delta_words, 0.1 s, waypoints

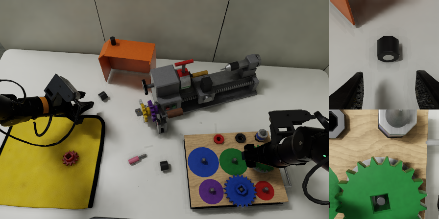R 265 632 229, -2 97 26, 100 0 5, 92. L -247 661 424, 61 58 54, 66 -1 -75, 42. Camera 708, 0 86 51, 100 0 0

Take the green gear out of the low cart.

R down 6 near 1 tipaway 0 close 1 L right 2 up 5 away 1 tipaway 1 open 1
